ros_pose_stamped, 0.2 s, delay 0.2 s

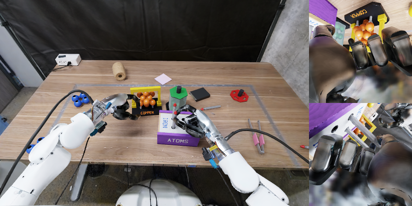R 414 -47 148, 32 93 -17, -94 33 2, 8, tips -17 -151 236, -17 -170 237, -3 -138 146, 20 -138 142, 36 -148 131. L 468 102 115, 16 -64 -75, 99 9 14, 38, tips -32 143 230, -32 189 231, -6 148 137, 11 154 131, 27 162 117. Camera 30 23 631, 68 1 -73, 1 -100 -1
right_pose: {position: {x: 0.4135, y: -0.0474, z: 0.1479}, orientation: {x: -0.437, y: 0.629, z: 0.378, w: 0.520}}
right_gripper: {position: 0.0084}
right_thumb: {thumb_x: -0.0167, thumb_y: -0.1511, thumb_z: 0.2360}
right_index: {index_x: -0.0174, index_y: -0.1700, index_z: 0.2372}
right_middle: {middle_x: -0.0031, middle_y: -0.1385, middle_z: 0.1459}
right_ring: {ring_x: 0.0201, ring_y: -0.1376, ring_z: 0.1418}
right_little: {little_x: 0.0361, little_y: -0.1478, little_z: 0.1305}
left_pose: {position: {x: 0.4679, y: 0.1018, z: 0.1154}, orientation: {x: 0.649, y: 0.674, z: -0.185, w: 0.300}}
left_gripper: {position: 0.0381}
left_thumb: {thumb_x: -0.0317, thumb_y: 0.1432, thumb_z: 0.2303}
left_index: {index_x: -0.0317, index_y: 0.1893, index_z: 0.2305}
left_middle: {middle_x: -0.0061, middle_y: 0.1482, middle_z: 0.1368}
left_ring: {ring_x: 0.0107, ring_y: 0.1543, ring_z: 0.1306}
left_little: {little_x: 0.0272, little_y: 0.1621, little_z: 0.1174}

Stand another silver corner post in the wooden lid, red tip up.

right_pose: {position: {x: 0.4136, y: -0.0471, z: 0.1392}, orientation: {x: -0.437, y: 0.632, z: 0.378, w: 0.517}}
right_gripper: {position: 0.0000}
right_thumb: {thumb_x: -0.0167, thumb_y: -0.1510, thumb_z: 0.2360}
right_index: {index_x: -0.0176, index_y: -0.1705, index_z: 0.2374}
right_middle: {middle_x: -0.0030, middle_y: -0.1384, middle_z: 0.1459}
left_gripper: {position: 0.0405}
left_thumb: {thumb_x: -0.0316, thumb_y: 0.1434, thumb_z: 0.2303}
left_middle: {middle_x: -0.0060, middle_y: 0.1482, middle_z: 0.1368}
left_ring: {ring_x: 0.0107, ring_y: 0.1544, ring_z: 0.1305}
